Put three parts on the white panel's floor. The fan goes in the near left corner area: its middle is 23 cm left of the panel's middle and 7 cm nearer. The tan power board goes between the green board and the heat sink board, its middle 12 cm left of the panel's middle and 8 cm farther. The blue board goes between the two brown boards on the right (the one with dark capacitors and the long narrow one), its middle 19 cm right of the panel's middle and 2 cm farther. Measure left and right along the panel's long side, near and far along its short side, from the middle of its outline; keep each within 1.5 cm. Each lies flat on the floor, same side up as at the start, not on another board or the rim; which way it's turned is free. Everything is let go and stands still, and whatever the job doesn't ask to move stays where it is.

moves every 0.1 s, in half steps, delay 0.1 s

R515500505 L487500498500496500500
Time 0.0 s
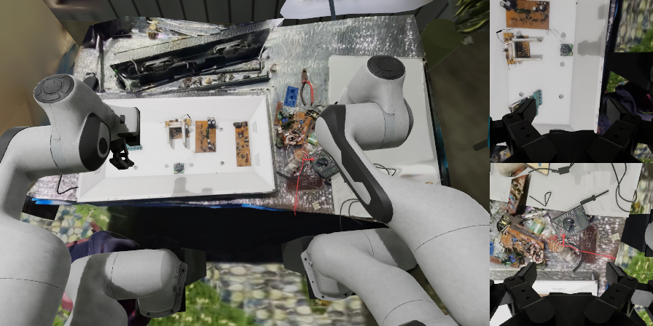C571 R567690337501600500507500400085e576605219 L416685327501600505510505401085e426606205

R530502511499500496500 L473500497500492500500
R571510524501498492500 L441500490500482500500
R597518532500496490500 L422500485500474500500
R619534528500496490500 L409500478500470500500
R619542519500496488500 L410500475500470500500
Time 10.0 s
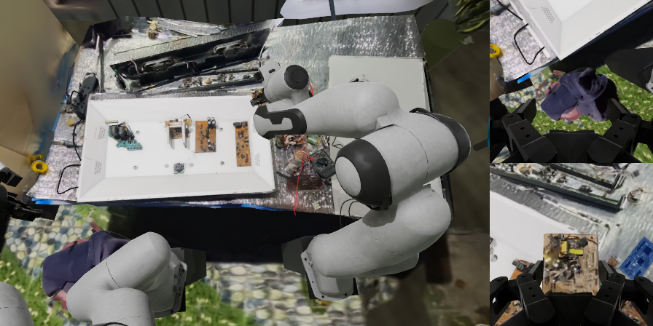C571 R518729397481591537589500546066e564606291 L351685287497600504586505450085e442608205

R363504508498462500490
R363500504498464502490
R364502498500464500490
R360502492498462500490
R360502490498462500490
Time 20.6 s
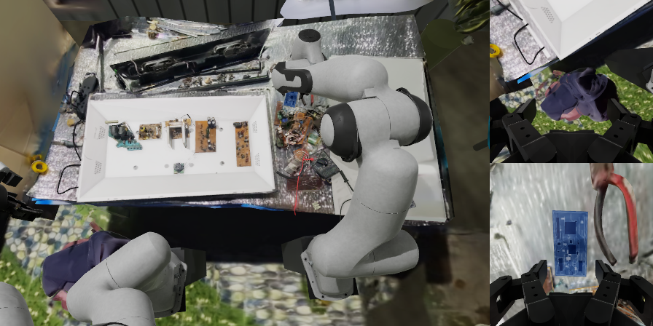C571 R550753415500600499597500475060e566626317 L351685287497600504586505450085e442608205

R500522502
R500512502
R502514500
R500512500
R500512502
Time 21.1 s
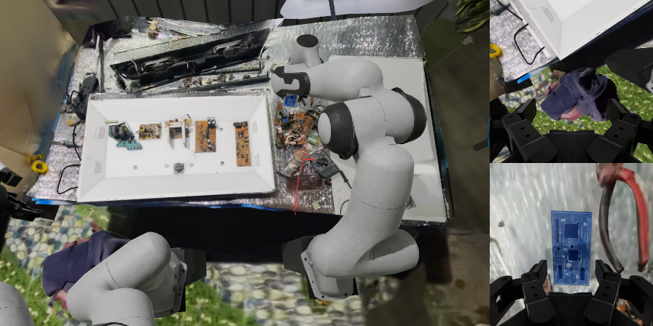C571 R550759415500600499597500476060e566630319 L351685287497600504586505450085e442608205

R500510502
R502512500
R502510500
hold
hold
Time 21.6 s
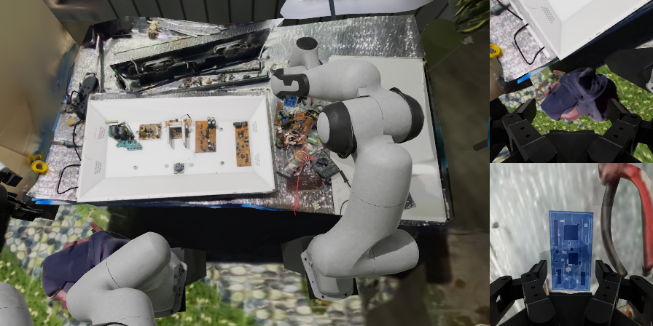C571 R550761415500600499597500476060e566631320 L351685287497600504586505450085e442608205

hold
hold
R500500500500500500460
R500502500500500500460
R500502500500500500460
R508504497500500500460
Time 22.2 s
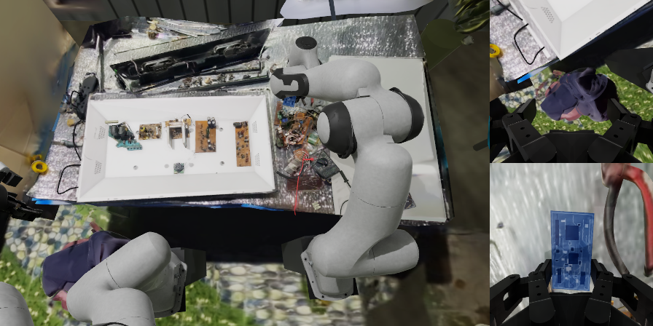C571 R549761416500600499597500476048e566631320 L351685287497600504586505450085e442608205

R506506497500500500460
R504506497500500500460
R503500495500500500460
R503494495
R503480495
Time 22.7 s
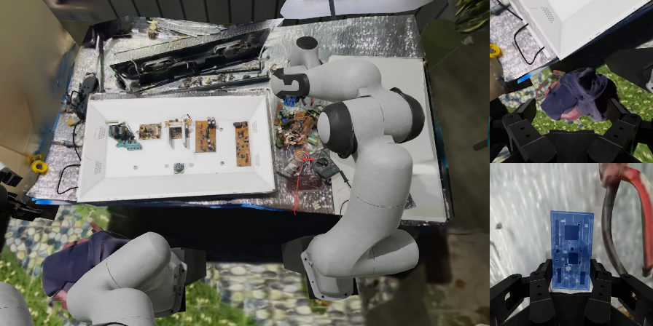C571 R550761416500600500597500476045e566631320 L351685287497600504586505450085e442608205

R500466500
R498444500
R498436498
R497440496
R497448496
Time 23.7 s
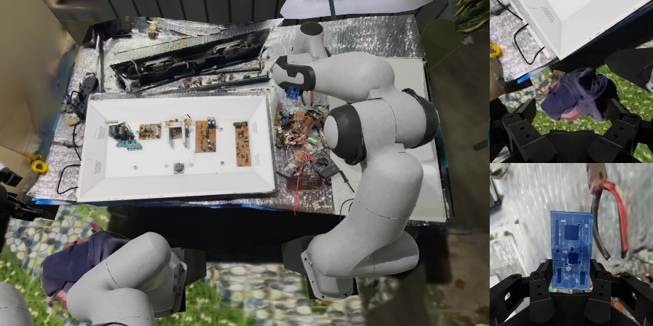C571 R551746415500600499597500476045e567623314 L351685287497600504586505450085e442608205

R496496501
R498496500
hold
hold
hold
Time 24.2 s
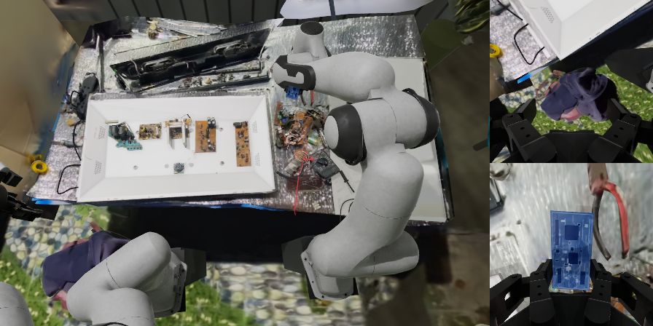C571 R550745415500600500597500476045e567622313 L351685287497600504586505450085e442608205

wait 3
R495484497
R493470493500498500490
R463446472500494498490
R439438452500490498490
R410446431500490498490
R405462425500490500490
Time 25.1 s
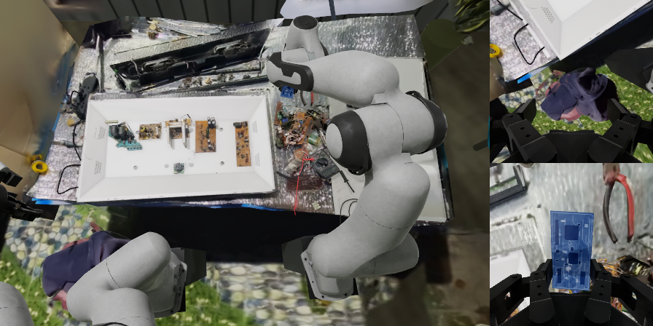C571 R540734409500600499598500481045e565617307 L351685287497600504586505450085e442608205

R405482423500490500490
R402490426502490500490
R399496424502490500490
R399500424502490500490
R404508426502490500490
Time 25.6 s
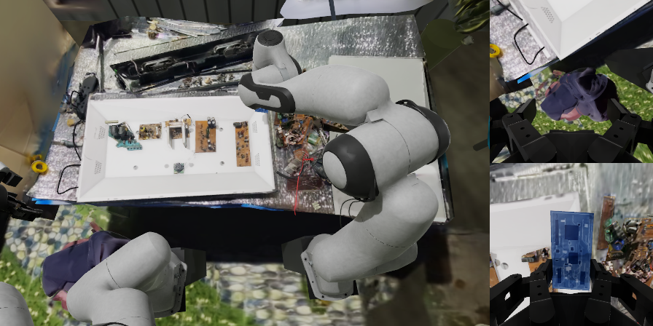C571 R514729389500600499600500491045e559609296 L351685287497600504586505450085e442608205

R402512426502490498490
R404526428502490498490
R405536432502490500490
R423552445500492502490
R435560457500492500490
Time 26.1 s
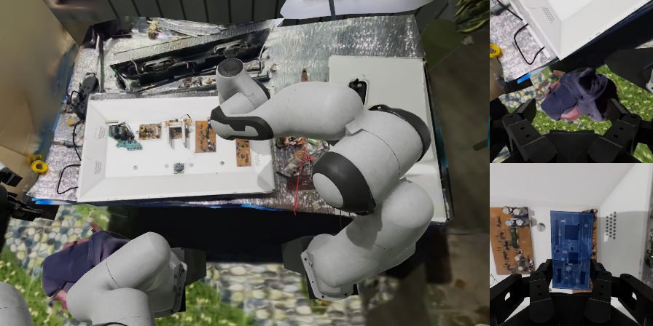C571 R488735369500600499600500502045e552609292 L351685287497600504586505450085e442608205

R459558477
R471554485
R489538496
R498526502
R499510504
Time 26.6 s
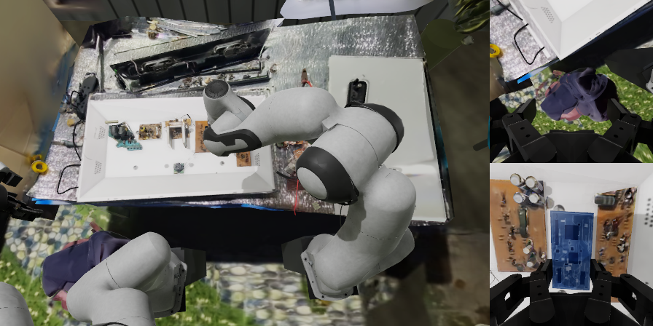C571 R480748363500600499600500504045e547614297 L351685287497600504586505450085e442608205

R498504502
hold
hold
hold
R498514500
R498526500500500502490
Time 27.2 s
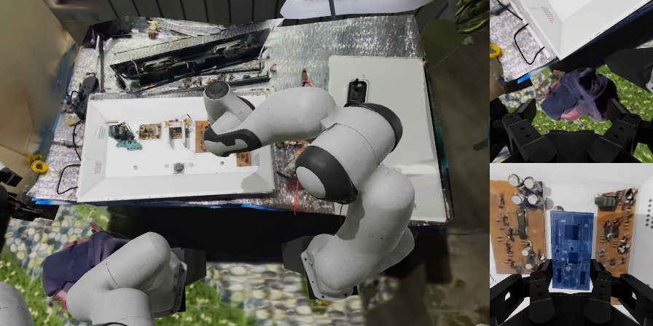C571 R480748363500600499600500504045e546615298 L351685287497600504586505450085e442608205

R498534500
R498532502501498504490
R498516502
R500514500
R502514500
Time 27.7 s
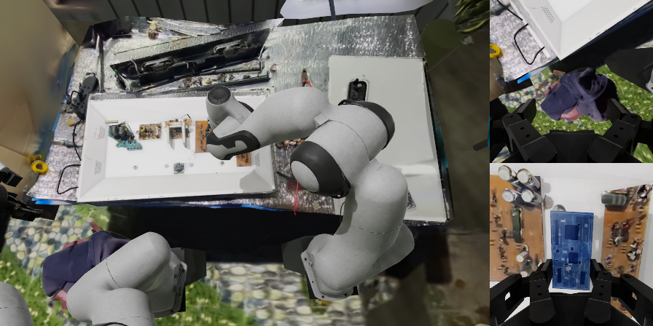C571 R479755363498600499600502505045e545618301 L351685287497600504586505450085e442608205

R500520500
R500516502
R498512502
R498510502
R498512500
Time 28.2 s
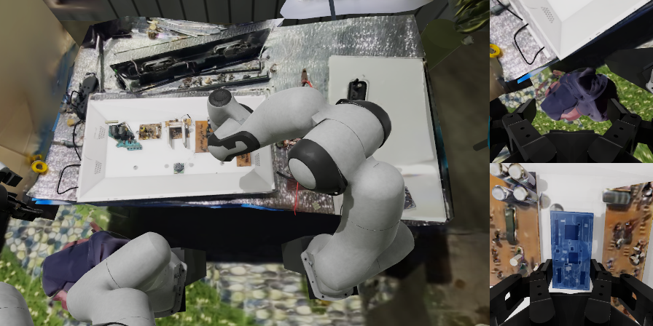C571 R480758363498600499600502505045e544619303 L351685287497600504586505450085e442608205

R500512500
R500510502
R498506502
R498504500
R498504500
R498504500
R498504500
R498504500
R498504500
R498504500
R498504500
R498504500
R498504500
R498504500
R498504500
R498502500500500500514
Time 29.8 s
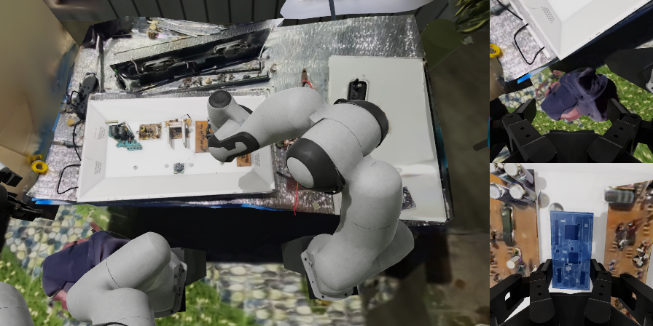C571 R480760363498600499600502505045e544620303 L351685287497600504586505450085e442608205

R498500500500500500514
R498500500500500500514
R500500502500500500509
hold
hold
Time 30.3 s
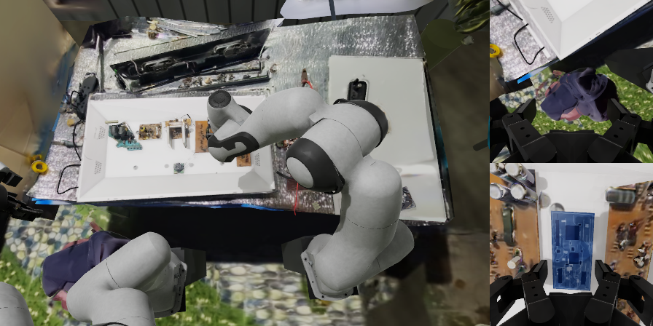C571 R479760363498600499600502505059e544620303 L351685287497600504586505450085e442608205

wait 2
R500488500
R500478500
R502450498
R504432497
R522408508502510498500
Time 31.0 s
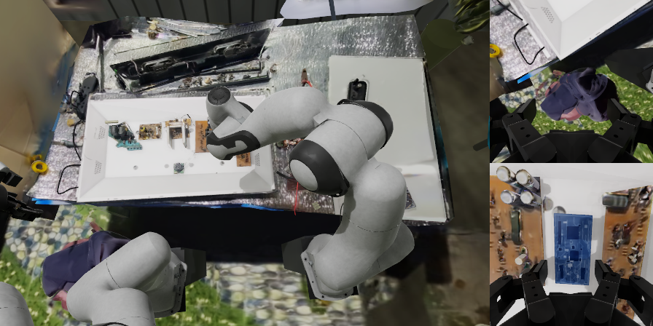C571 R479756364498600500600502505059e545618302 L351685287497600504586505450085e442608205

R540396521505518495500
R574410540508520497526
R594432548506520499526
R613464553506522501524
R615474553506522499515
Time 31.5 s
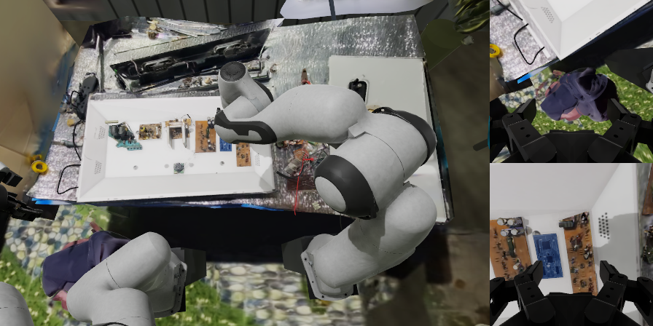C571 R495732373501600505599499489075e554607290 L351685287497600504586505450085e442608205

R616486544506520499506
R619494540506520499500
R626500534508520499500
R627500528508520499500
R625498518508522499500
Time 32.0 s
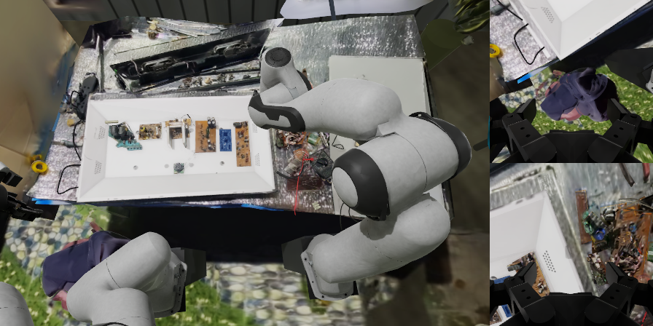C571 R527730385504599510595499469085e563604287 L351685287497600504586505450085e442608205

R627498516508522497500
R629500506508520497500
R628500500508520497500
R628500487508522497500
R629498483508522497500
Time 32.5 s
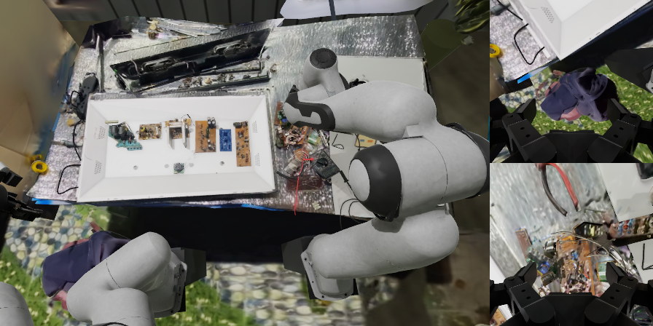C571 R561730388509598515587500450085e570602283 L351685287497600504586505450085e442608205

R625498472508520497500
R624498466505520495500
R620500454505522495500
R617498451507522495500
R613498437507522495500
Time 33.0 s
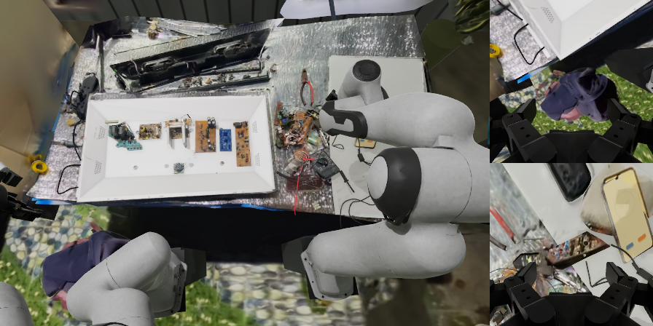C571 R595729380516597517575499434085e576600277 L351685287497600504586505450085e442608205

R609498430505522495500
R600498421505520495500
R597498416505520495500
R588500403505522495500
R582498400505522495500
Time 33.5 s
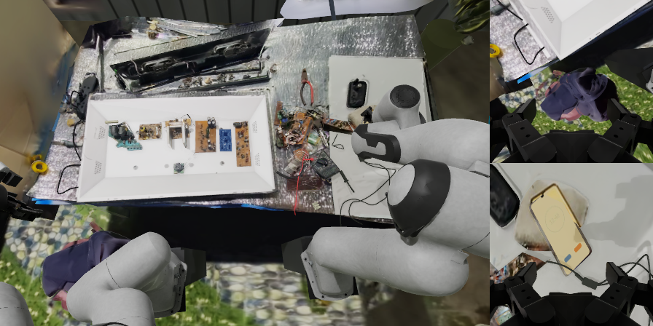C571 R620729362523596517562499421085e580598267 L351685287497600504586505450085e442608205

R570498392507520493500
R565498387505520493500
R552506379505522493500
R544512380505522493500
R527530379505520493500
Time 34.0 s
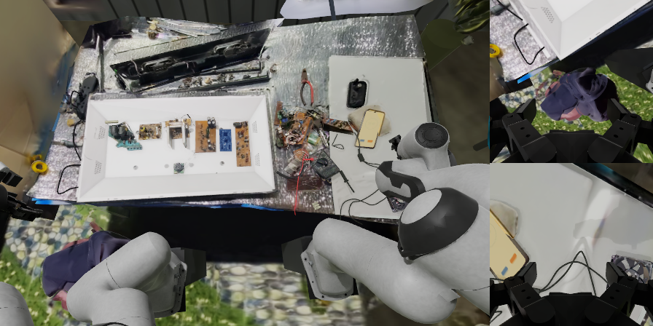C571 R640729334532594515544499410085e579597251 L351685287497600504586505450085e442608205

R519542381503520493500
R509554403503520493500
R507562424503518493500
R502566453503510495500
R502568463502506498500e571512569
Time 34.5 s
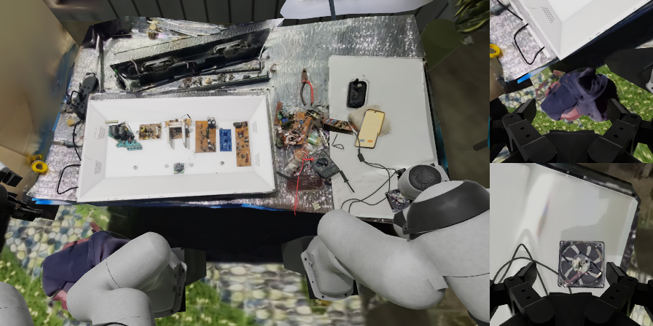C571 R644741306540591510527499404085e581597252 L351685287497600504586505450085e442608205

R500552480e555512557
R501538492e537510546
R499514504
hold
R498496498
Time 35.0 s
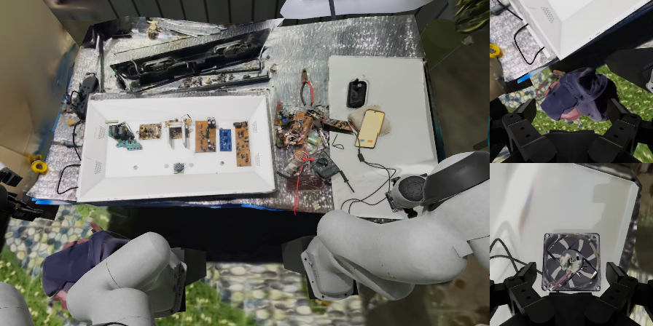C571 R645751302541591510525499403085e591599263 L351685287497600504586505450085e442608205

hold
hold
hold
hold
hold
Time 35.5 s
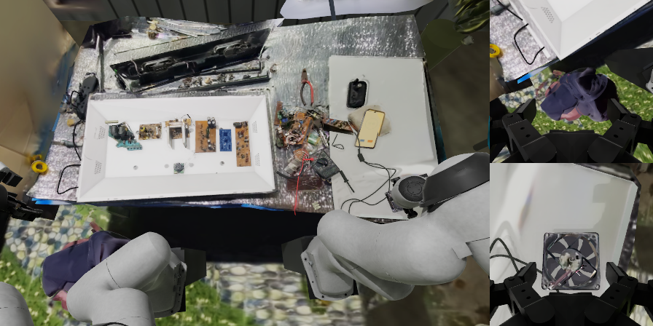C571 R645750302541591510525499403085e591599263 L351685287497600504586505450085e442608205

hold
R506510501
R511518502502502500500
R511516504
R508516509
R505514505
R506518501
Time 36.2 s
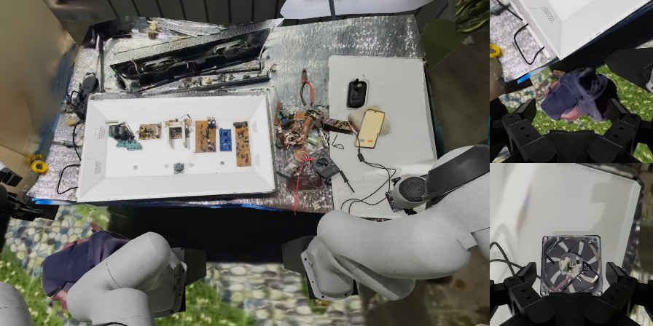C571 R646753302541591510524500403085e594600267 L351685287497600504586505450085e442608205

R507516503
R507514505
R507510503
R507512503
R505510503
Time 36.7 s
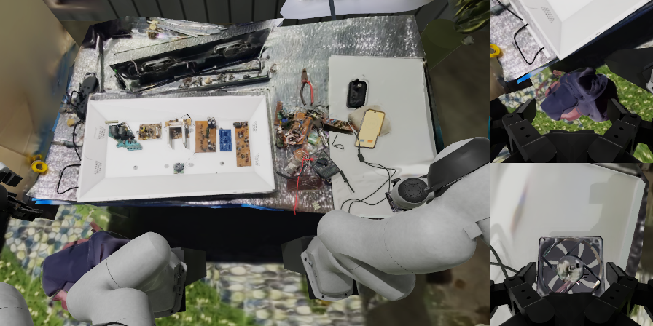C571 R647756303541591510524500403085e597602271 L351685287497600504586505450085e442608205

R502508502
R502504502
hold
hold
hold
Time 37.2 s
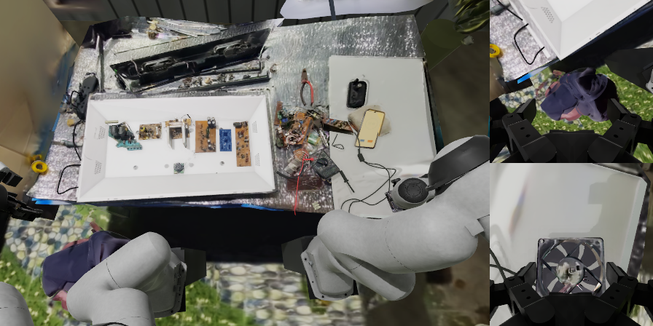C571 R648757303541591510524500403085e598603272 L351685287497600504586505450085e442608205

hold
R500502500500500500460
R500502500500500500460
R500500500500500500460
R500500500498500500460
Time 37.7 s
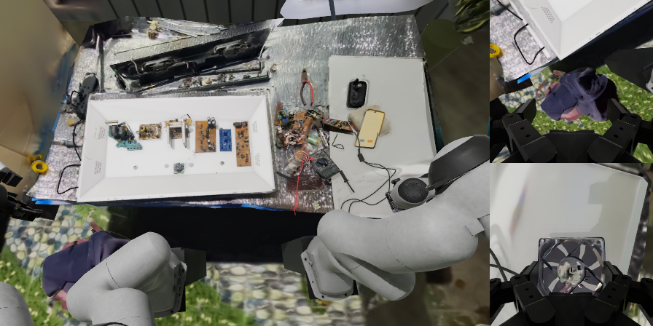C571 R648757303541591511524500403076e598603272 L351685287497600504586505450085e442608205

R500500500498500500460
R500500500500500500460
R500494498
R500488500
R500472502
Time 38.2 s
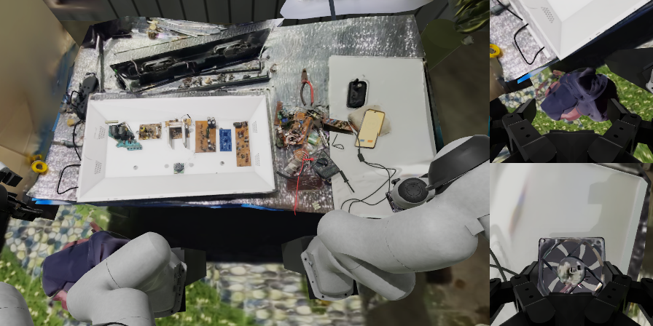C571 R648757303541591510524500403076e597602271 L351685287497600504586505450085e442608205

R502460502
R509444506
R518436511
R523440516
R521452515
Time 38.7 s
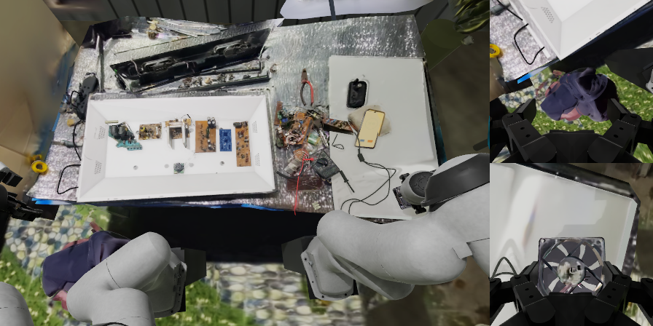C571 R651747305541591510524500403076e591599262 L351685287497600504586505450085e442608205

R512476508
R503490506
hold
hold
hold
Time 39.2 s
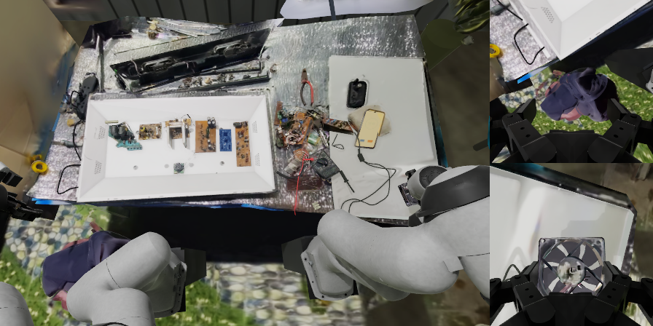C571 R653741306541591510524500403076e587598257 L351685287497600504586505450085e442608205

hold
hold
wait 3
R495484509500494500490
R491466516500490500490
R465450555500478500490
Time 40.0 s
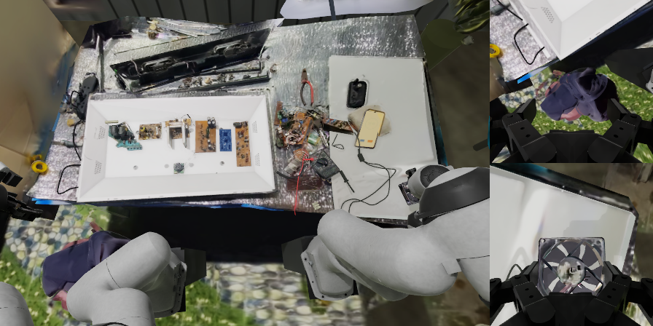C571 R653739308541591512527500404076e585598256 L351685287497600504586505450085e442608205

R442448585498468500490
R418462612498466500490
R414476611498466500490
R409492606498464500490
R407498604500464500490
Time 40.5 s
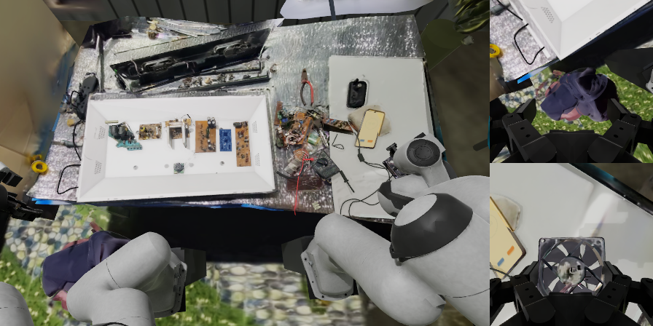C571 R638729329537590522552500414076e575597248 L351685287497600504586505450085e442608205

R400502601500466500490
R393504596500466502490
R388502589498464502490
R385502585498464500490
R384502580500464500490
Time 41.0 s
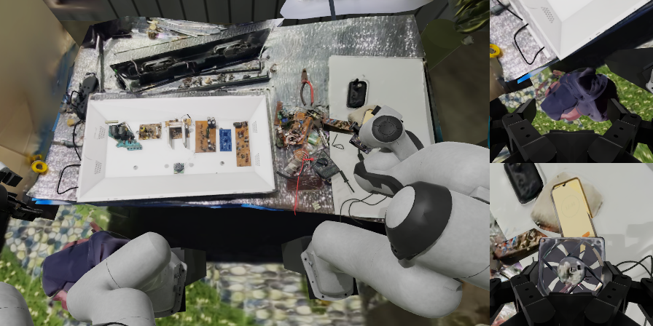C571 R607729357526591533580500440076e577597258 L351685287497600504586505450085e442608205

R379502576500464500490
R376502569500464502490
R371502564498464500490
R368502558500464500490
R367504552500464500490
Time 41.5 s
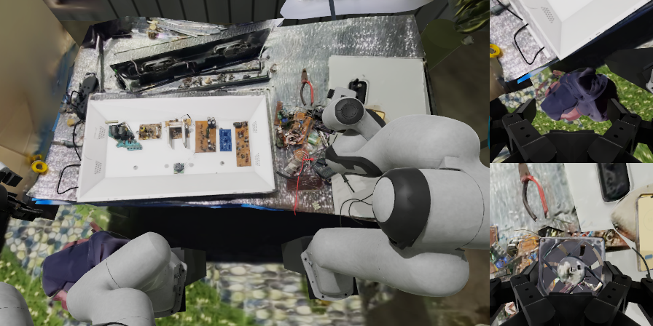C571 R574728374513591540596500471076e574598269 L351685287497600504586505450085e442608205

R366504546500464500490
R365504542498466500490
R362502537498464500490
R359502531498464500490
R360504523500464500490
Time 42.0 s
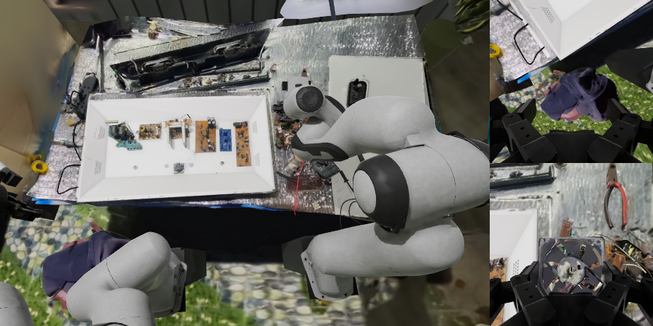C571 R541729384500591542600499501076e569601280 L351685287497600504586505450085e442608205

R359504519500464500490
R358504513498464500490
R360502511498464500490
R358502503498464500490
R357504497500464500490
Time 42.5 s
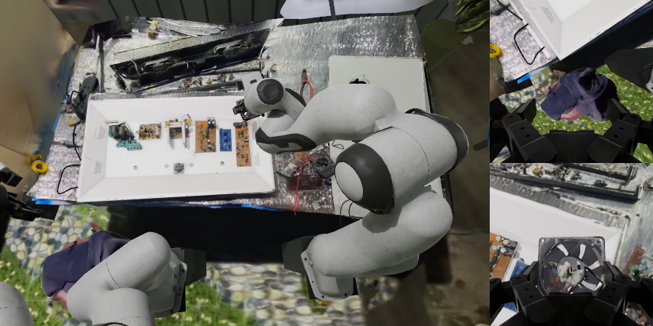C571 R504729388485591540594500535076e563606290 L351685287497600504586505450085e442608205

R356504491500464500490e463532541
R356504487500466500490e458534540
R358504480498464498490
R360504476498464498490
R363504472498464500490
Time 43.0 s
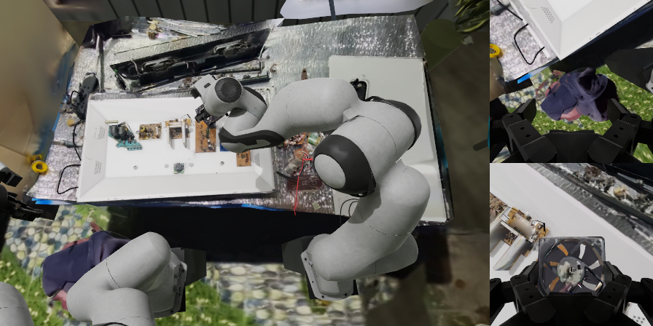C571 R462729383472591531574499567076e554615301 L351685287497600504586505450085e442608205

R362504464500464500490
R360504456500464500490
R364504457500464500490
R367504450498464498490
R369506446498464498490
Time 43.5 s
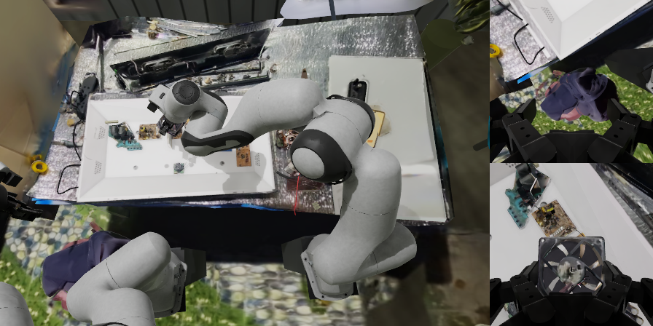C571 R430729373463590522550500587076e544625309 L351685287497600504586505450085e442608205

R369504438500464498490
R370506434500464500490
R378516430500464500490
R380524428500464500490
R394542431500466498490
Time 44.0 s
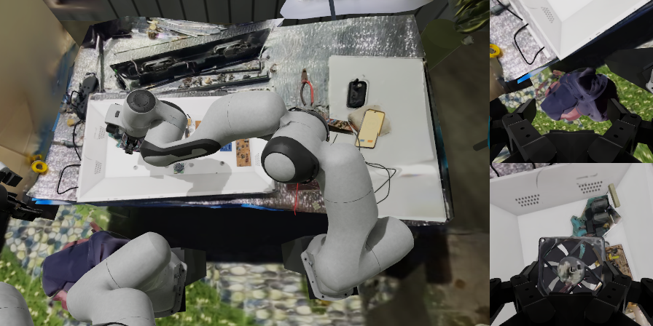C571 R394730353458591506514500599076e527644312 L351685287497600504586505450085e442608205

R405550434500470498490
R435556455500480498490
R454558470500488500490
R480544489
R491532497
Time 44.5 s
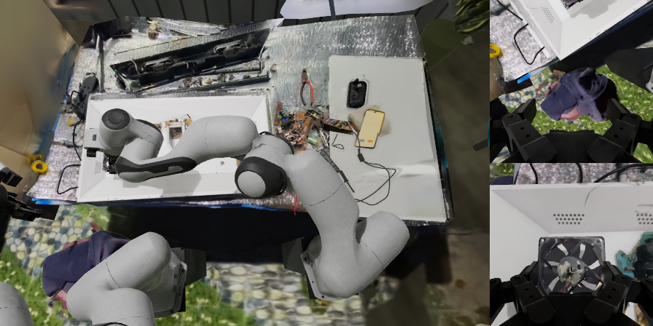C571 R376743339458591497494500600076e513662307 L351685287497600504586505450085e442608205

R498514500
R498508498
R498506498
R498506500
R500506500
R500508498
R500506498
hold
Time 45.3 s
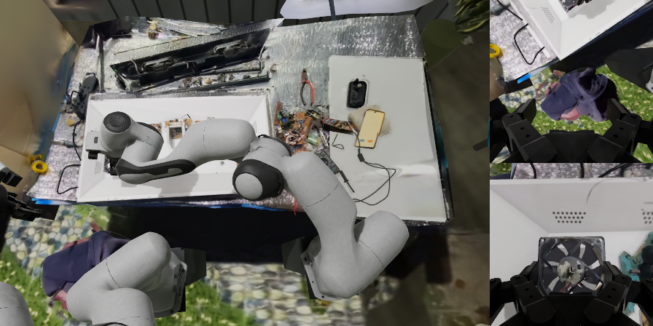C571 R375746339458591497493500600076e512665306 L351685287497600504586505450085e442608205

hold
hold
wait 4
R500516502
R500530502498500502490
R498530502
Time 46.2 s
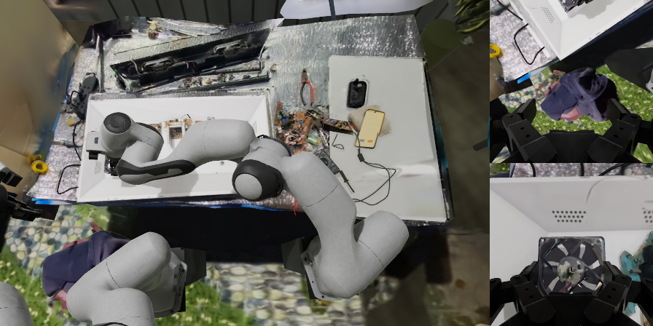C571 R375747339458591497494500600076e511666306 L351685287497600504586505450085e442608205

R496522503
R498512502
R498514500
R498514500
R498512502
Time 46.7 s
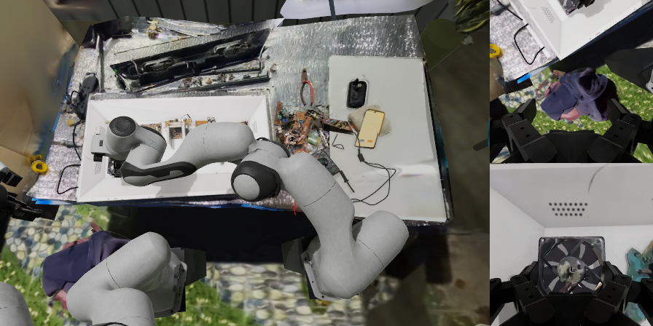C571 R375753339458590497494501600076e511669306 L351685287497600504586505450085e442608205

R498510502
R498510500
R496510501
R498508500
R498504502
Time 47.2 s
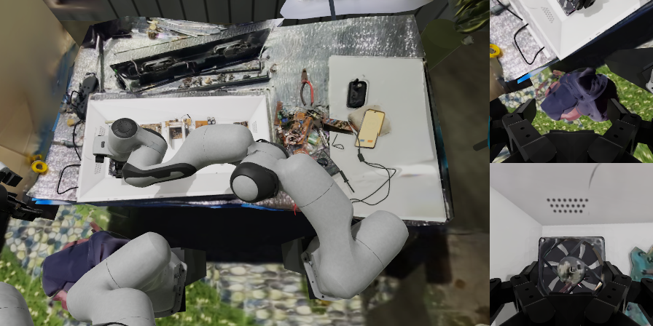C571 R375756339457590497494501600076e510671306 L351685287497600504586505450085e442608205

hold
hold
hold
R500500498500500502514
R500498500500500502509
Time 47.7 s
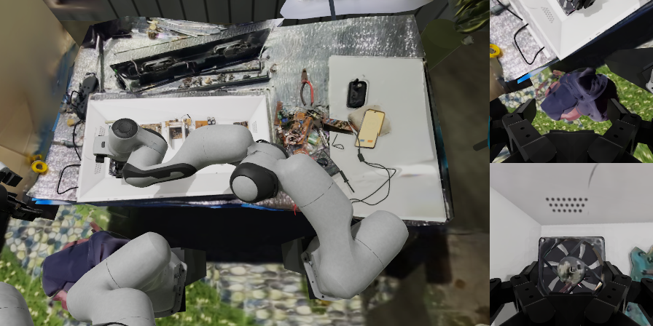C571 R375756340457590497494501600076e510672306 L351685287497600504586505450085e442608205

R500500500500500500509
R502498502500500500505
R504488499
R508482499
R520464500
